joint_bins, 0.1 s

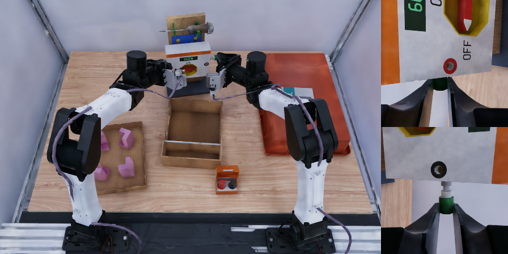R joints 16 122 83 26 -32 -88, 579 -75 173, 64 74 -20, 25 4 97, 17. L joints -17 111 78 10 18 77, 549 122 176, 75 -55 -37, -48 -7 -87, 17. Camera -164 10 947, 51 2 -86, 1 -100 -1

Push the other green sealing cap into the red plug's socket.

128 128 128 128 128 128 0 128 128 128 128 128 128 0
